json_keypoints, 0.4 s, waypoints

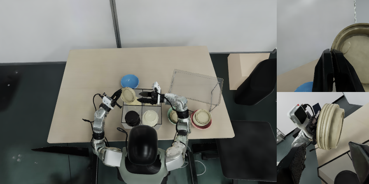R 312 29 275, 9 99 -8, 84 -12 -53, 59. L 347 136 277, 75 -59 32, -58 -80 -11, 3. Camera -122 11 1078, 50 3 -86, 5 -100 -1
{"right": {"points": [301.5, -90.5, 284.0, 278.9, 33.2, 295.5, 344.9, 24.1, 253.7]}, "left": {"points": [257.2, 206.5, 238.8, 340.0, 127.0, 275.5, 353.4, 145.4, 278.1]}}

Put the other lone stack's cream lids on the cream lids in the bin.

{"right": {"points": [305.5, -64.8, 276.1, 286.3, 57.9, 289.2, 343.5, 51.4, 250.5]}, "left": {"points": [257.2, 206.5, 238.5, 340.8, 128.1, 275.4, 352.5, 144.2, 277.7]}}
